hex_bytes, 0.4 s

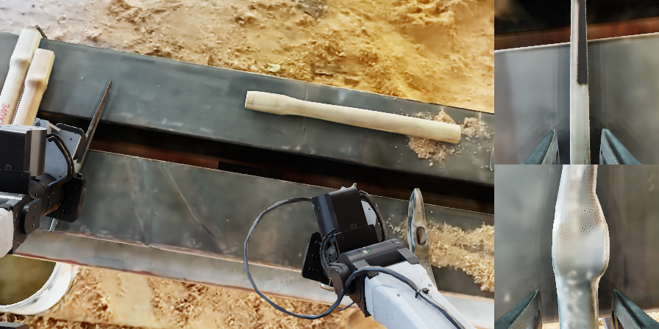R 206 843 197, 8 96 29, 97 -1 -24, 47. L -210 846 311, 12 86 49, 97 0 -24, 29. Camera 862, 8 92 38, 100 -9 0

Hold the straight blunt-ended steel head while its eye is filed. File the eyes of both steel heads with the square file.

7FF7FD8017FE7F980094280080080080A8017F3BF0
